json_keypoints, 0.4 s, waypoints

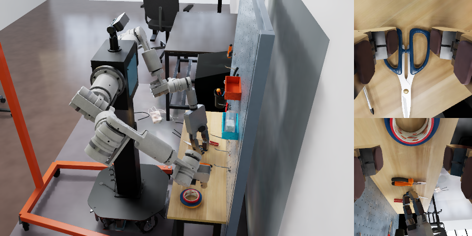R 444 -395 122, -2 52 -85, -99 8 8, 101. L 482 -8 16, 22 -16 -96, -58 -81 0, 58. Camera 490 -1623 1359, -8 82 -56, 99 10 0
{"right": {"points": [446.6, -457.0, 224.7, 503.8, -399.6, 117.5, 383.6, -389.9, 126.8]}, "left": {"points": [456.1, 10.4, 131.2, 459.6, -40.0, 15.6, 505.0, 23.2, 15.7]}}

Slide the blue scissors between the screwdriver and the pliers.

{"right": {"points": [446.2, -457.9, 221.5, 502.6, -399.6, 114.5, 382.8, -390.1, 124.4]}, "left": {"points": [458.5, 6.9, 131.5, 462.9, -42.4, 15.6, 507.0, 20.9, 16.0]}}
